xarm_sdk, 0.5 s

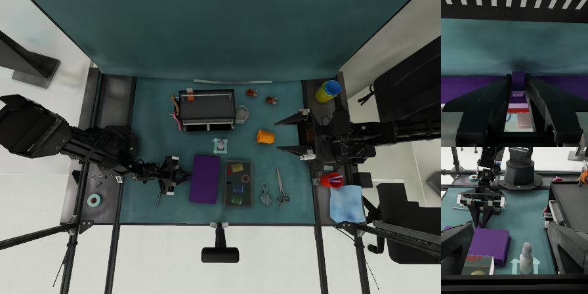R -8 -182 271, -3 99 -11, 100 3 2, 67. L -126 145 20, -6 -70 -71, 100 -9 1, 10. Camera -154 5 783, 21 -1 -98, 1 -100 1
right.set_servo_cartesian([-8.2, -181.8, 271.4, 171.9, -83.7, 99.7])
right.set_gripper_position(850)
left.set_servo_cartesian([-125.7, 144.7, 20.4, 179.5, 44.5, 84.8])
left.set_gripper_position(123)

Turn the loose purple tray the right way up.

right.set_servo_cartesian([-8.3, -181.8, 271.6, 171.9, -83.7, 99.7])
left.set_servo_cartesian([-119.7, 138.1, 111.1, 184.1, 47.5, 77.1])
left.set_gripper_position(0)
